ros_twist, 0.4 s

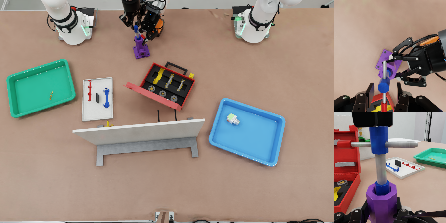R 111 -125 90, 83 -47 -29, -49 -87 0, 45. L 113 -127 217, 0 0 -100, -66 76 0, 42. Camera 850 35 1043, -33 -1 -94, 0 100 -1

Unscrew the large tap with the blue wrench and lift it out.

right_twist: {linear: {x: 0.000, y: 0.000, z: 0.000}, angular: {x: 0.00, y: 0.00, z: 0.00}}
right_gripper: {position: 0.005}
left_twist: {linear: {x: 0.003, y: -0.006, z: -0.028}, angular: {x: 0.05, y: 0.02, z: -0.07}}
left_gripper: {position: 0.042}
